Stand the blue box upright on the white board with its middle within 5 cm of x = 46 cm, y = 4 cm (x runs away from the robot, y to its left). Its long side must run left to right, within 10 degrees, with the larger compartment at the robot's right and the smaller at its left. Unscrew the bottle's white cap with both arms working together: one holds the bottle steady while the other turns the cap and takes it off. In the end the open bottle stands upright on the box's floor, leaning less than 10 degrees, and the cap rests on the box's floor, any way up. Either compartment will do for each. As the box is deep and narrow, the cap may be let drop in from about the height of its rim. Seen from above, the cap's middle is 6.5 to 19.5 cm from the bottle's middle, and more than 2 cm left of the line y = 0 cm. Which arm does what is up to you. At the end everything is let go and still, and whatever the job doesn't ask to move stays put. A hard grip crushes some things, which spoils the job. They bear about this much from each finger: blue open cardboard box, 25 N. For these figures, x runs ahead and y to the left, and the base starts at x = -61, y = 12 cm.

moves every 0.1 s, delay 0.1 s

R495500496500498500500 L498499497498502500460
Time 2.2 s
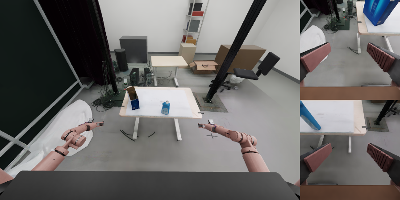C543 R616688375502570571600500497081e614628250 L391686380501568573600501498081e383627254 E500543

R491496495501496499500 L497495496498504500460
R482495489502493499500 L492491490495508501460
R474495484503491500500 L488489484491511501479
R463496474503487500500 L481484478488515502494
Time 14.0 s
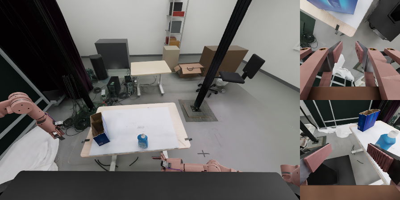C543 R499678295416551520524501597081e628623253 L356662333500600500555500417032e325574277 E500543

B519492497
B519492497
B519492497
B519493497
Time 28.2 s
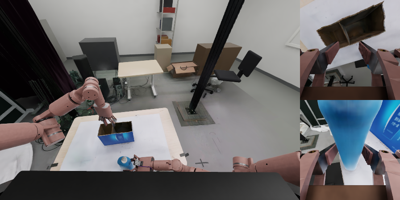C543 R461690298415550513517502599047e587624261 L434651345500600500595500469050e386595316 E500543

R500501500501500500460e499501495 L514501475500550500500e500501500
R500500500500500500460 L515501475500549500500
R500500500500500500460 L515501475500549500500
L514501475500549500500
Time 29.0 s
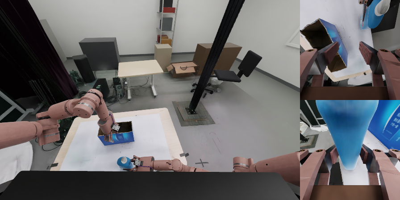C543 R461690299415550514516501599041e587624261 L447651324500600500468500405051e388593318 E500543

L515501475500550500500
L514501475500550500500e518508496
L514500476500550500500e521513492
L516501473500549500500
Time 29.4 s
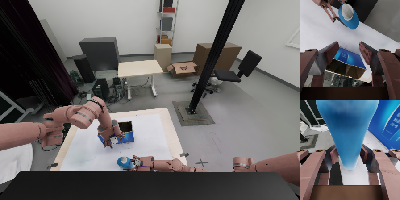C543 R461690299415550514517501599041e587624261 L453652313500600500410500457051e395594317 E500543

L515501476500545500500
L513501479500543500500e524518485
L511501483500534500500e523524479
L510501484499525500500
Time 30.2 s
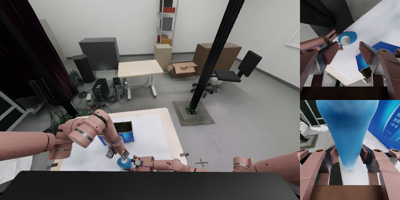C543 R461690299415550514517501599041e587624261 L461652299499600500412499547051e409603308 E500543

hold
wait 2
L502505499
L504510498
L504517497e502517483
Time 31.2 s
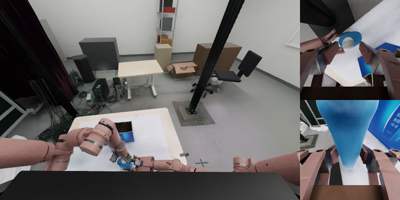C543 R461690299415550514517501599041e587624261 L463662298500600500412500547051e409611299 E500543

L499512499
L500507500499500500460e501508488
L500502500499500500460e502506491
L500500499500499500461
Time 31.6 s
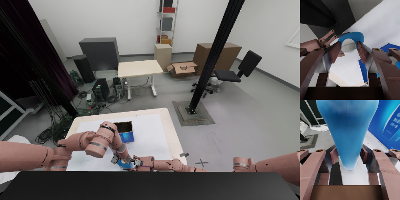C543 R461690299415550514516501599041e587624261 L463666298500600500412500547035e408615296 E500543

L499500500500500500471
L500501500500500500471
L500501500500500500471
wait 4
L500500500500489500490
L500499500500477500490
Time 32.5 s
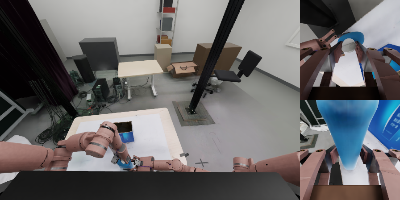C543 R461690299415550514516501599041e587624261 L463666298500600500410500544030e409616294 E500543

L501499499500464500490e514514471
L501500499500453500490e519515464
L503499498499450499490
L501500498499451499490
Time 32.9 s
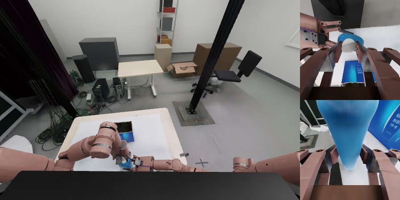C543 R461689299415550514517501599041e587624261 L463666298500600500401500484030e414620283 E500543

L501500498500451500490
L501499497499451500490
L501499497499451499490
L500500499500451500490e512500483
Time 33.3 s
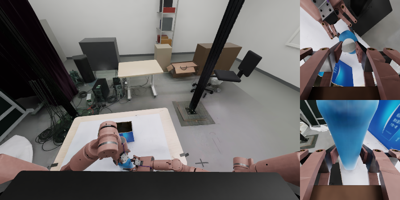C543 R461690299415550514517501599041e587624261 L463665298500600500441500419030e422622271 E500543

L501499499499451500490e512498486
L501499500499451500490
L501499499500451500490
L501499498500451500490
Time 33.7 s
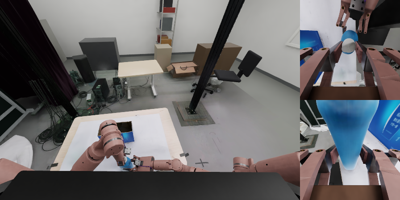C543 R461690299415550514517501599041e587624261 L463665298500600500515500401030e428621263 E500543

Re500500499 L501500498499473500490e500500500
L501500498499474499490e497502503
Re500500499 L498500503501478500490e499501501
Re500500500 L500501499500496500490e495502505
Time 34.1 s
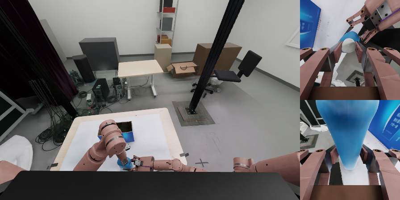C543 R461690299415550514516501599041e587624261 L463665298500600500562500421030e431620260 E500543

L500499501500478500490
Re500500500 L500499500500477500490e503499498
Re500500499 L501501498500496500490e494503507
L499500501500478501490
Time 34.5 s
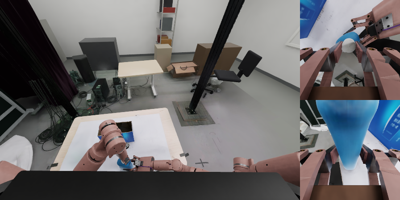C543 R461690298415550514516501599041e587624260 L463665298500600499578500437030e431620260 E500543

Re500500500 L499499501500477500490e503499499
Re501500500 L501500498499496499490e493503507
L500500501500478500490
Re500500500 L500500501500478501490e502499498
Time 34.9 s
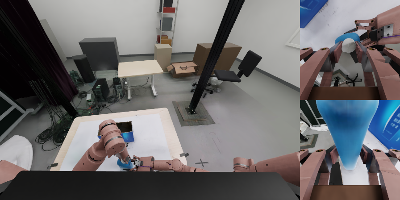C543 R461690299415550514516501599041e587624260 L463664298500600499592500460030e430620261 E500543

Re500500500 L501500498500496500490e494503508
L500499501501478500490
Re500500500 L500500501500478500490e502499498
Re500500500 L501500499499496499490e495502507
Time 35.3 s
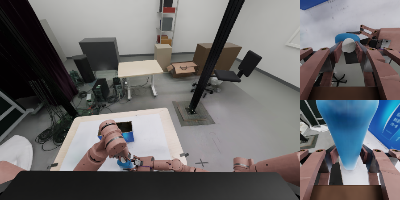C543 R461690298415550514516501599041e587624260 L463664298500600500599500488030e431620259 E500543

L499500501500478500490
L500499501500466500490
Re500500500 L501500498499484500490e498501503
L501500499500487500490e494503508
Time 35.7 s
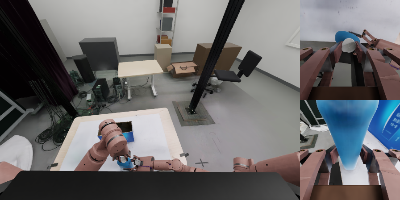C543 R461690299415550514516501599041e587624260 L463664298500600499598500519030e433619258 E500543

L498497502501490501490
L500494500
L500492500
L500491500e495501514
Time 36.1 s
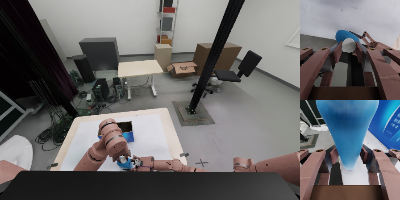C543 R461690298415550514516501599041e587624260 L463663297499600499596501529030e432619261 E500543

L501493501e493502516
L500495502
L500498501
hold
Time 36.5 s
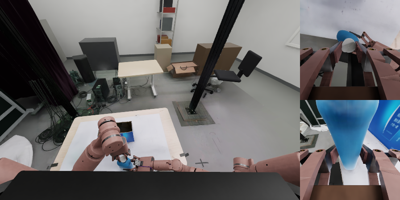C543 R461690298415550514516501599041e587624260 L463660298499600499596501529030e431619264 E500543

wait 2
L500494500
L500489500
L493486507
L486485513e494498522
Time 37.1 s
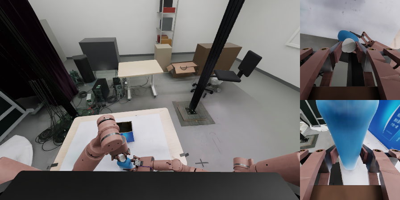C543 R461690298415550514516501599041e587624260 L462657298499600499596501529030e431618266 E500543

L475492523501502499490e481502529
L465498533501504500490
L457500537500502500490
L452500542501502500490
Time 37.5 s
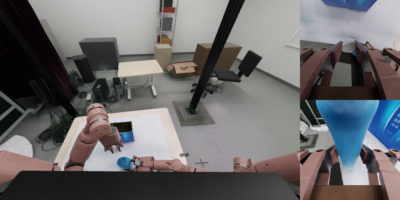C543 R461690298415550514516501599041e587624260 L450654309500600499597500525030e424618277 E500543

L452500545501503500490
L453500546500503501490e458493535
L459499551500502501490e460487536
L463499555501502500490
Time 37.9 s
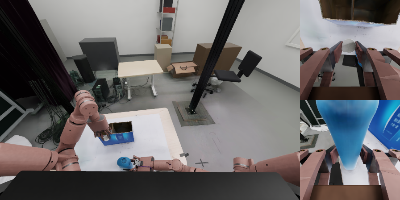C543 R461690298415550514516501599041e587624260 L431654328500600499598500520030e409616291 E500543

L472503550501502500490
L480507544
L486517529
L492525515500501500490
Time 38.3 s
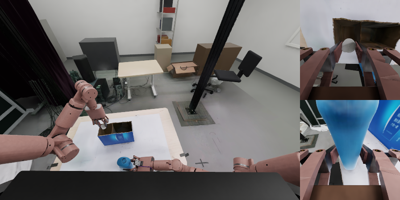C543 R461690298415550514516501599041e587624260 L421657349500600500598500518030e398610301 E500543

L496530506
L498531501
L499524498
L499516498
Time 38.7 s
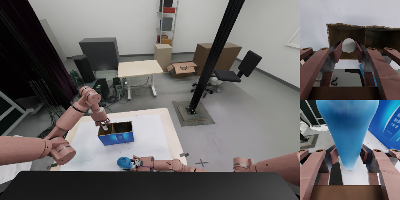C543 R461690298415550514516501599041e587624260 L420668352501600500599499516030e395612299 E500543

L500507499499500500517
L500502500499500501517
L500500501500500500515
hold
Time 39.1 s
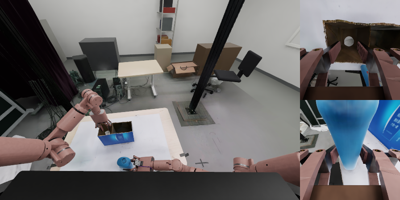C543 R461690298415550514516501599041e587624260 L419672351500600499599500517042e394613298 E500543

hold
hold
hold
hold
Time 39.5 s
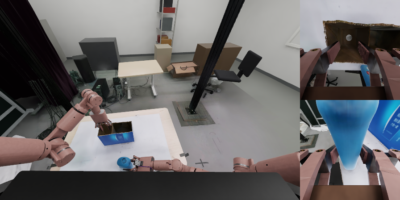C543 R461690298415550514516501599041e587624260 L419671351500600499599500517045e394612299 E500543

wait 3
L500495500
L500490500
L501477500
L501465500
L508466493501502501500
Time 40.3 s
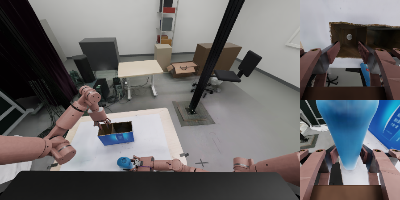C543 R461690298415550514516501599041e587624260 L419664351500600499599500516045e396611300 E500543

L514469484501504501500
L526482472501506499505
L535495462500508499505
L539500456500510500500
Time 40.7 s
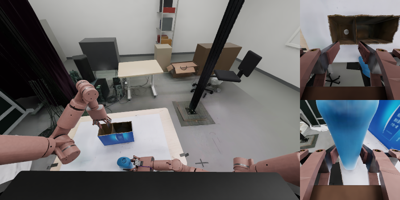C543 R461690298415550514516501599041e587624260 L427653342500600500600500509048e403611300 E500543

L542500452500512500500
L542501450500512500500
L543501450500511499500
L541501452499511499500e519505483
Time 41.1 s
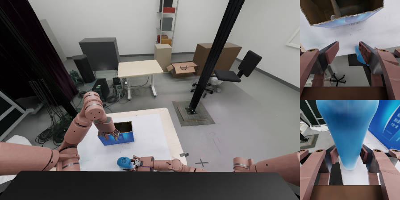C543 R461690298415550514516501599041e587624260 L444653321499600500600501493049e414616290 E500543

L539501454500511500500e517502487
L531501462500509500500
L525500469499507500500
L517500480500505500500
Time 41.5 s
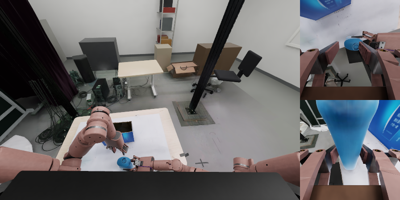C543 R461690298415550514516501599041e587624260 L459653303500600500598500479049e422617283 E500543

L511501488e501499503
L505501494e498499506
hold
hold
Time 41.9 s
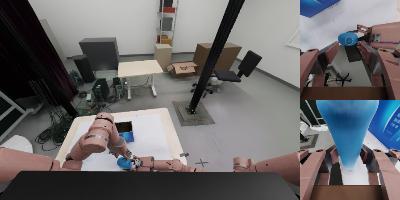C543 R461690298415550514516501599041e587624260 L463654297499600500597500476049e423617282 E500543

hold
L500504501500501500500
L500508501
L500515501500502500500
L500520502e483504505
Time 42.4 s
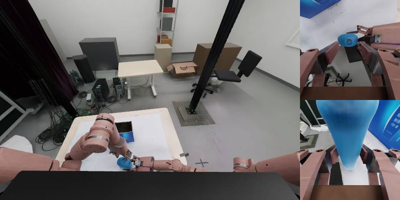C543 R461690298415550514516501599041e587624260 L463656298500600500597500474049e422618283 E500543

L499520501e485504504
L498519501
L499515500
L499511500
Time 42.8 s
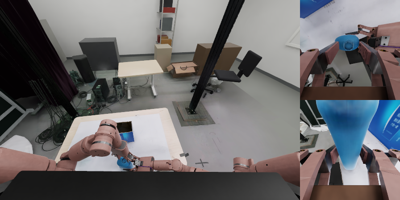C543 R461690298415550514516501599041e587624260 L464664299500600500596500473049e416619283 E500543

L499506500500501500460
L499502500500501501460
L500500500500500500462e503501497
L501500500500500500476
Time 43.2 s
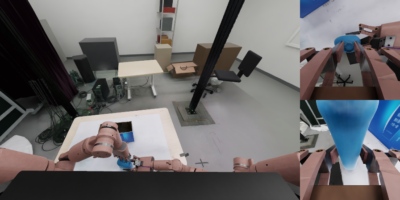C543 R461690298415550514516501599041e587624260 L463666299499600500596501472025e414620283 E500543

L500501499500500500476
L500500500500499500476
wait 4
R500500500500500500534
R500500500500500500534
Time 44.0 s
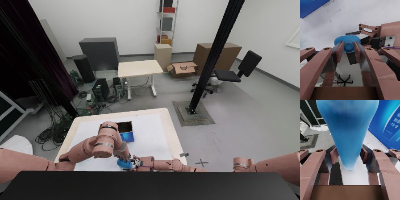C543 R461690298415550514516501599042e587624260 L463666299499600500596501473025e415620282 E500543

R500500500500500500530
R500500500500500500512
hold
hold
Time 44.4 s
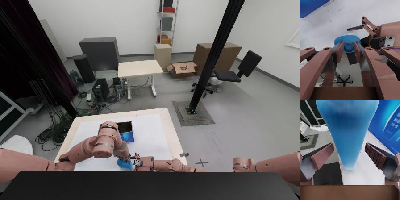C543 R461690298415550514516501599073e588624261 L463666299499600500596501473025e415620282 E500543

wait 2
R505499499
R509498498
R519496497 L500495500
R528493496 L500490500
R535492495 L501481500
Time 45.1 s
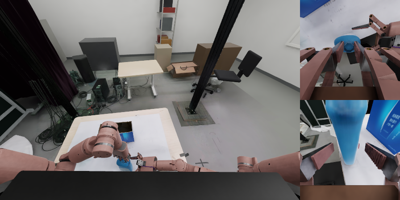C543 R467687298414550514517502599073e595625261 L463665299499600500596501473025e416620282 E500543

R540490494 L501472500
R541490494501500500500e543500490 L501462500
R540491493e540498487 L502454501
R537493494 L500446507500499498490
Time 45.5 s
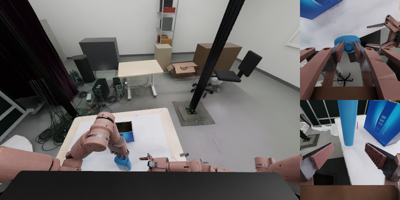C543 R483683295414550514517501599073e613625260 L463651298498600499596502473025e423614287 E500543

R532493495 L497440514500497499490
R522496497 L490439528502495500490e493440562
R513498498 L487445536502492500490
R507500499 L485457546501490500490
